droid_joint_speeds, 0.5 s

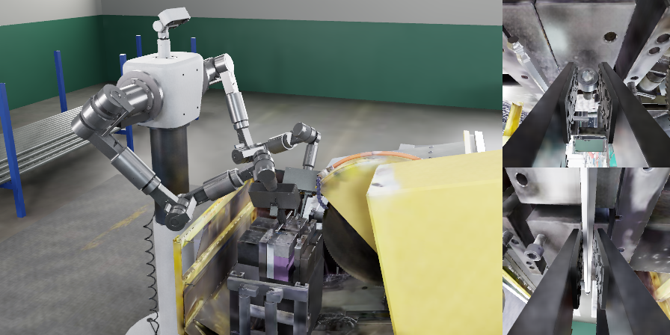R joints 131 -102 -101 -76 22 104 113, 461 -14 35, 10 44 -89, -99 0 -11, 8. L joints -111 -101 115 -92 -34 94 -127, 499 70 28, 0 -64 -77, 100 1 -1, 14. Camera 958 -1669 868, -33 88 -34, 94 35 0

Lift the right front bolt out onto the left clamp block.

[-0.02, 0.02, -0.01, 0.03, 0.02, -0.05, 0.01, 1.00, 0.04, 0.02, 0.00, -0.01, 0.00, -0.04, 0.02, 1.00]
